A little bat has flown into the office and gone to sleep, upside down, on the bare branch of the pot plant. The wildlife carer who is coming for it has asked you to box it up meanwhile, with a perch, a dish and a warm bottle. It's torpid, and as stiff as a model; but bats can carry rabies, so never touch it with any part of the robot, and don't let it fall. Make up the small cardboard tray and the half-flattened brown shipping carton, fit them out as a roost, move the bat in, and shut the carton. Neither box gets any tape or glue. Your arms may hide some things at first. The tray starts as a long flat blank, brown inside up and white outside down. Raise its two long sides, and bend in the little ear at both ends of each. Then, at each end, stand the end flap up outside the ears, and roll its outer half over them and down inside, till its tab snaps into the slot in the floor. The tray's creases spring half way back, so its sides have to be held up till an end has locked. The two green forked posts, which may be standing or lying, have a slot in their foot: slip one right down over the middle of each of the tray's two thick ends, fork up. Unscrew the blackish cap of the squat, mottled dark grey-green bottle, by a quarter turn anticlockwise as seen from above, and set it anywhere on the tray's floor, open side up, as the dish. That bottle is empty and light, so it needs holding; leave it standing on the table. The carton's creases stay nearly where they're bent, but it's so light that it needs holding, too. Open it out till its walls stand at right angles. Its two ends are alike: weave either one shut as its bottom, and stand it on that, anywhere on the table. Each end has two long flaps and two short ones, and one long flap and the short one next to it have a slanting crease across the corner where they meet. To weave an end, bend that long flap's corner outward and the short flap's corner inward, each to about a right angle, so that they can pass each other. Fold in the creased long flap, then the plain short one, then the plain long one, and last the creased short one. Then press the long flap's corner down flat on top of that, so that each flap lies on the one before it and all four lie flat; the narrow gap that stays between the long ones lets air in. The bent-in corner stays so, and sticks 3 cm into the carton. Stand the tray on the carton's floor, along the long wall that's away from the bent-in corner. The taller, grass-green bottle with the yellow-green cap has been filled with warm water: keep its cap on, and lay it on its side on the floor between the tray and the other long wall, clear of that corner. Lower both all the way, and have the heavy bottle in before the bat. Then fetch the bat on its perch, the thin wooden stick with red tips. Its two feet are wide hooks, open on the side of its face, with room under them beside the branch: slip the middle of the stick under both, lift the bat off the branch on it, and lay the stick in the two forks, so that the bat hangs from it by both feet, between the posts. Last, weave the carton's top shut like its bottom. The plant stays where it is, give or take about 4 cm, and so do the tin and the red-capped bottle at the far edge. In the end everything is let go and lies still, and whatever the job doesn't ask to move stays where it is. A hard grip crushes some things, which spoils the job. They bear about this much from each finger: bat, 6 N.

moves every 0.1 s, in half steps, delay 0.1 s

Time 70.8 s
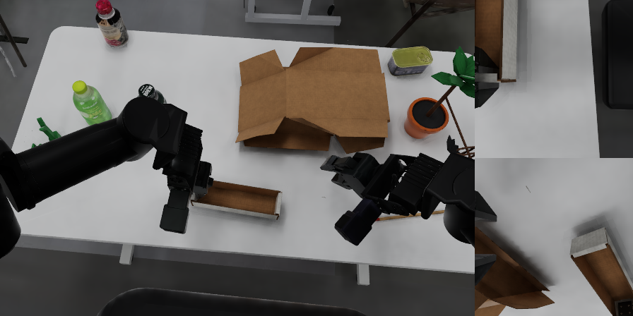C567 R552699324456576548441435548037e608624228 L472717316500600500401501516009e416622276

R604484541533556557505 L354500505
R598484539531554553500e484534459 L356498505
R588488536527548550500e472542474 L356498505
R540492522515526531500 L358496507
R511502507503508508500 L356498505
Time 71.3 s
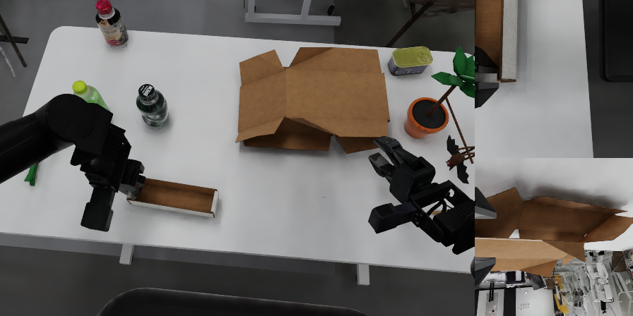C567 R575694334460536584499408539042e607629216 L437717317501600500401501516009e397614270

R497492506 L366498506
R494492505 L378498505
R492492505 L424512503e489502487
R492494505 L460528502e503516494
R494496505 L496524496500498498516
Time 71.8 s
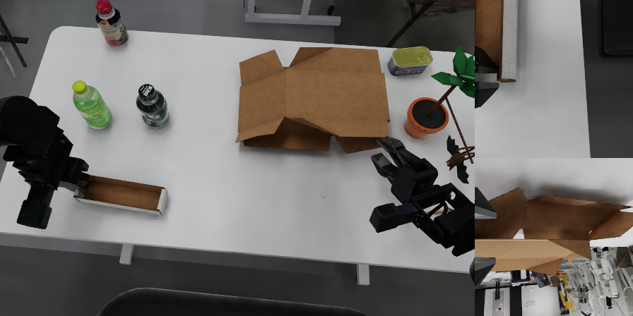C567 R576694334461535585501408538042e607630216 L410718318499600500401499516009e389610266

R496496502 L500508498500498500516
R500496502 L498500500500498500512
hold
hold
hold
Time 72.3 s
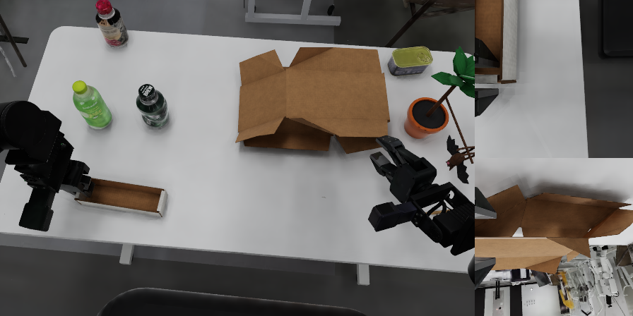C567 R576693335460534585502408538042e606630216 L410720317500600500401500515023e390611266

hold
L502456502500498500500
L508410501498496498500
L538416517489462485494
L564448522478430474494
L576478523471420471491
L580492519471420471494
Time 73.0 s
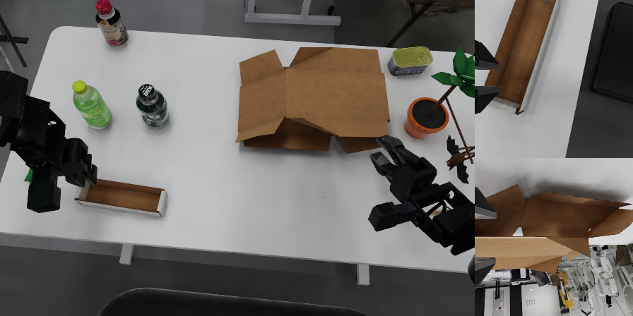C567 R576693335460534585502407538042e606630216 L420705319515598490403513480018e388609266

L584498514471420471492
L583498510469422471495
L585498506469424469495
L585496506469422469500
L583496506469422469493
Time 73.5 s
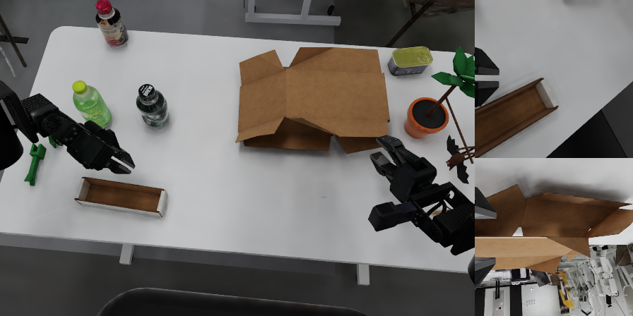C567 R576693335460534585502407538042e606630216 L443702326551585490451520415006e390616262

L585494506469424469500e488528457
L583494506471428471500e494532460
L583494504473430470500
L550498495484462483500
L519502490496494496500
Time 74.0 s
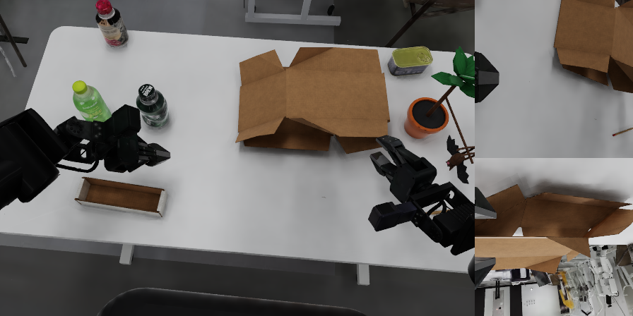C567 R576693335460534585502407538042e606630216 L462700330571569514518501402000e387622254

L502500500
hold
hold
R492508519
R481516538
R470518547500500502494
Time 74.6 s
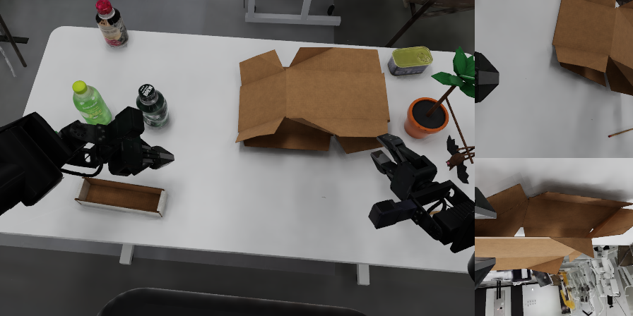C567 R576694337461534585502408538042e605631218 L463700329571569514519500402000e387622253

R470518547500500502494
R472518547500498500490
R470516547500498500493
R481508530502500500465
R489502511502500500468
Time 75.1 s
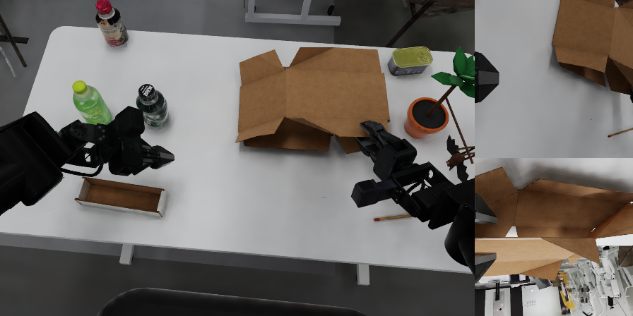C567 R570698348461534585502408538026e596634230 L463700329571569514519500402000e387622253

R496504500500500500481
R494502499
R492502499
R494502501
R487502469
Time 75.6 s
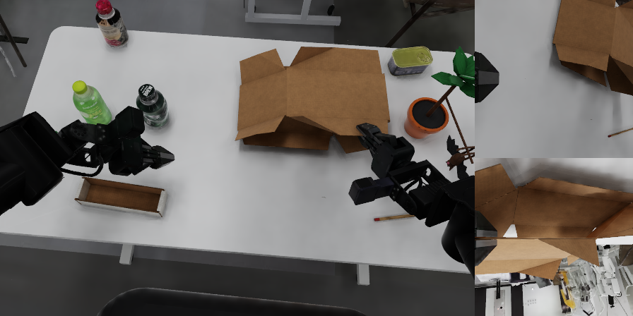C567 R570699349461534586502407538003e596635229 L463700329571569514519500402000e387622253

R482500439500502500498
R486504411498506498498
R489504403498506498498
R483504399498504500498
R485506401498506500498
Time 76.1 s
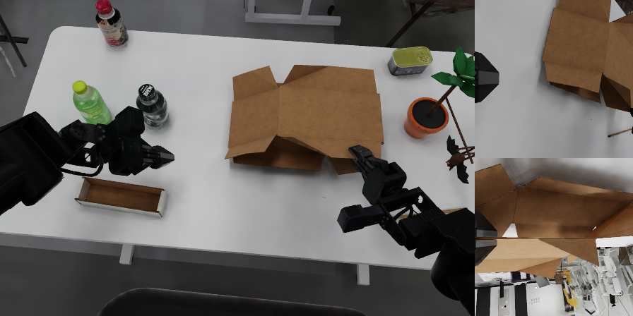C567 R564698333464533587503407537003e602635213 L463700329571569514519500402000e388623253

R483504401498506500498
R481504401498504500498
R484504409498504498498e510486429 L537516505
R486504417498504498498e506486435 L573530509
R495504450 L595538507
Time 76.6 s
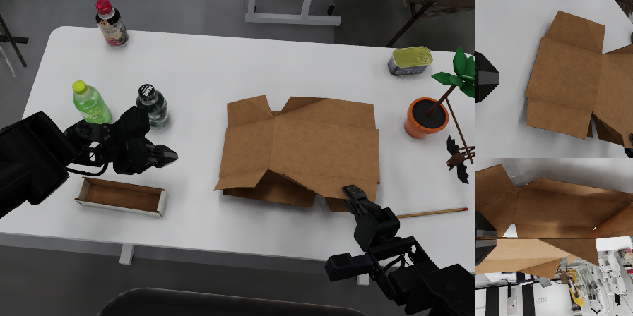C567 R558698310468534589506407537003e606633196 L467702330571569515519501402000e391624254

R504504480 L593538510
R512498499 L591538512
R510496501 L593538512
R508496501 L593538512
R508498501 L593538510
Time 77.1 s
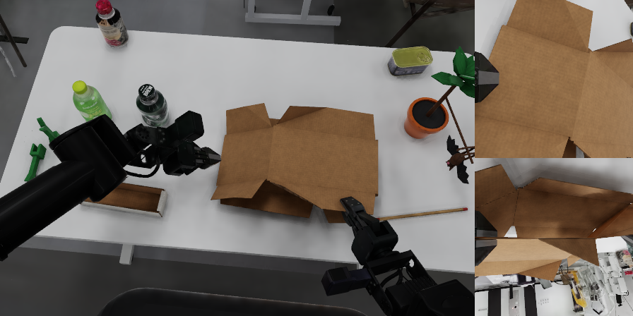C567 R557699306468534588507408538003e606632192 L490712333571569514519501402000e407633261

R492482503 L545528506
R476466504 L496518500
R456456504 L468520499
R452458506 L464524497
R448462507 L469524495
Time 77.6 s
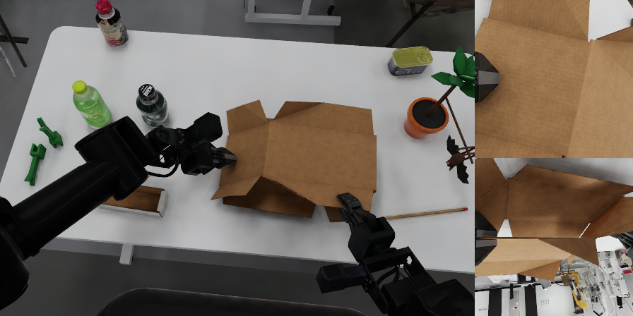C567 R553694307469535588505408539003e606632191 L496716335572568514519501402000e416636263

R442466507 L473522494
R437468510 L479518492
R435470510 L481518490
R432476508 L487516487
R430480508 L491516485
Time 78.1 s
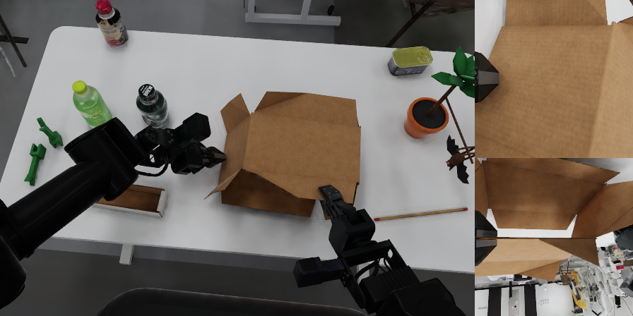C567 R542687309470535589504408538003e602635192 L490718337572568516520502402000e415636263

R430488508 L493514487
R430494506 L495512488
R454498502 L480476484497492490500
R478500500 L466440479496484482500
R492500501 L466406481497464468500
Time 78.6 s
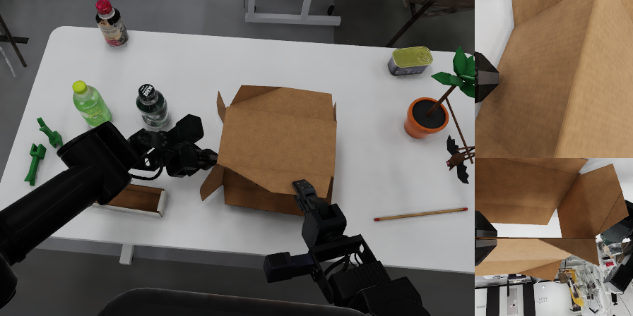C567 R530685310469534589505407537003e596641194 L488715335574565517523499403000e410636259

R492500501 L480388480498448454500e416506399
R492500499 L489386467497446448500e433512388
R492502499 L487392465495446448500
R494502501 L483430427495448450500
R496502500 L480466391495448450500
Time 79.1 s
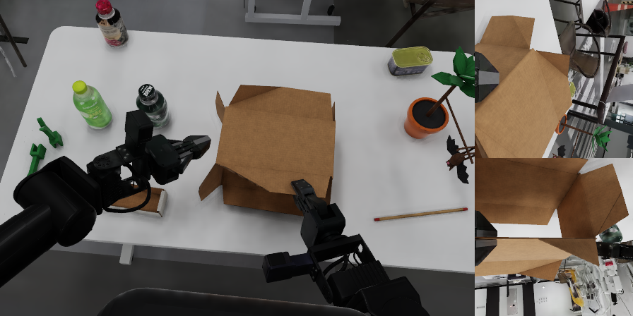C567 R529685310469534589505407538003e595641194 L484684332578530555561481423000e394636237

L490528390491464465500
L500558418490480479500
L501540462495490490500
L500520482
L500504498
